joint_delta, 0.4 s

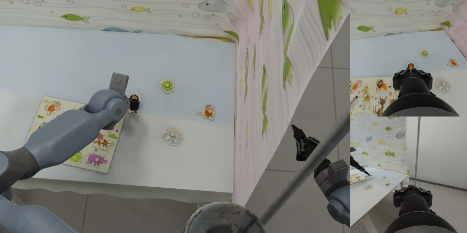R joints -36 13 -35 108 65 17 11, 518 -253 118, 86 40 -31, 42 -91 -1, 0. L joints -12 -34 62 -93 -109 35 -34, 597 258 53, 49 -9 -87, -18 -98 0, 12. Camera -64 61 1425, 41 3 -91, 8 -100 0

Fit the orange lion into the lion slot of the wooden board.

L514541491457308295253488
